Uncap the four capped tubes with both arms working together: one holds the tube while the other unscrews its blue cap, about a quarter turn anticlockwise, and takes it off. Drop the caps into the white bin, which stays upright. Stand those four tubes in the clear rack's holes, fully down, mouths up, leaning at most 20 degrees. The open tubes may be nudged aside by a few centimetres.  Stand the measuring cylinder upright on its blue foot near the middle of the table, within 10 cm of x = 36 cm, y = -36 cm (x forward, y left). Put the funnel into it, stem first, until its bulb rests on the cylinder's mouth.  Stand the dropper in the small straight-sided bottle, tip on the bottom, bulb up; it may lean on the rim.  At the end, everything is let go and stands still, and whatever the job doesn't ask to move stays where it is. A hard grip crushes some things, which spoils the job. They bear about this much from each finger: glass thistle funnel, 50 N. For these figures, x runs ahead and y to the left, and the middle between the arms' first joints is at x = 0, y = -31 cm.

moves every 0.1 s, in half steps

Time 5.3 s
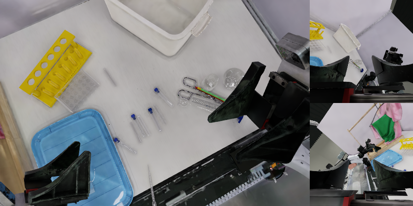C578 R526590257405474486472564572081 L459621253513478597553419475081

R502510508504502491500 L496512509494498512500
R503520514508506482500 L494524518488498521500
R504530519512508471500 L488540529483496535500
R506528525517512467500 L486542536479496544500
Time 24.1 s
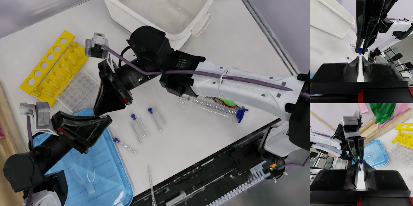C578 R464635275411513455472562573011 L471642273573494568549434443010

R495480503474456529490
R493474506477462526490
R492470508481466525490 L503496497
R490466510485472524490 L503496497
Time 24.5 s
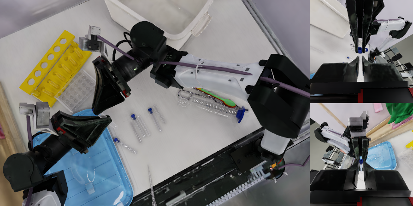C578 R463635275420499440455568558011 L470642273573495568549434443010

R490466510486476522490 L503496497
R492468510488482521490 L503496497
R502464508490482519490 L500498502
R507458505496486517490 L497500505
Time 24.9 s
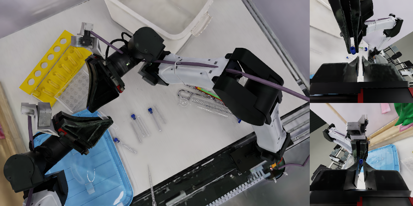C578 R460635276428487432444569546011 L472641272575494566548435441010

R512460506501492514490 L497500505
R513468505502496510490 L497500505
R510476508501500506490 L497500505
R506480509 L497500505
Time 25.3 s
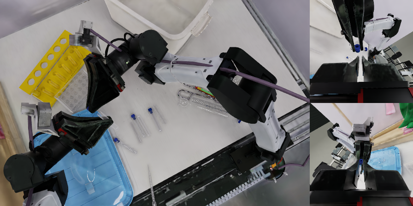C578 R461632275431485429440567544011 L472641272575494566548435441010

R503482512 L497500503
R503484512
R502486508
R500490502
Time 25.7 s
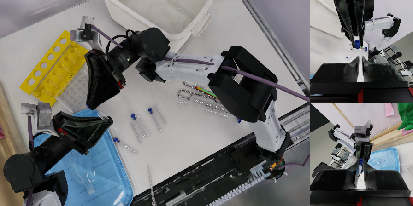C578 R461631277430484430440566545011 L472641272575494566548435441010

R500494498 L498502502
R500496498 L498502502
R500496498
R500496498
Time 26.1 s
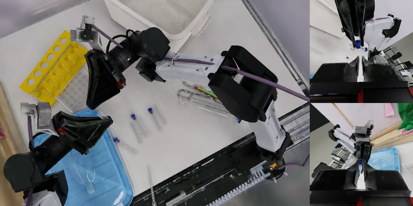C578 R461631277430484430440566545011 L471641272574494567548435441010

R500496498
R500496498
R500496498
R500496498
R500496498
R500496498
R505494505502506498490 L492502512501488504490
R511492514502510498490 L486504522502476508490
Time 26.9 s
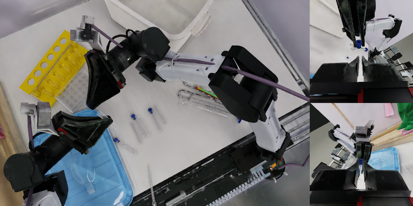C578 R461630277430485430440566545011 L471642273573495569549434443010

R518490525503520493490 L477508536503462514490
R525496535502526491490 L474512541502454518490
R525506548501534485490 L469522546501448520490
R523512554503538485490 L464528547499444521490
